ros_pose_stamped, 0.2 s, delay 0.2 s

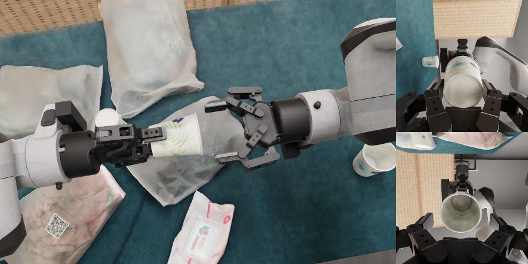R 417 -62 228, -2 100 0, -100 -2 0, 85. L 415 30 226, 2 -100 1, 0 1 100, 55. Camera 194 -3 783, 38 -6 -92, -15 -99 0
right_pose: {position: {x: 0.4173, y: -0.0617, z: 0.2275}, orientation: {x: -0.504, y: 0.495, z: 0.505, w: 0.496}}
right_gripper: {position: 0.0849}
left_pose: {position: {x: 0.4152, y: 0.0297, z: 0.2264}, orientation: {x: 0.705, y: 0.006, z: 0.008, w: 0.709}}
left_gripper: {position: 0.0550}

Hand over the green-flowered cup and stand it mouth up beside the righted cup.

right_pose: {position: {x: 0.4181, y: -0.0420, z: 0.2279}, orientation: {x: -0.505, y: 0.495, z: 0.505, w: 0.495}}
left_pose: {position: {x: 0.4156, y: 0.0305, z: 0.2273}, orientation: {x: 0.705, y: 0.007, z: 0.009, w: 0.709}}
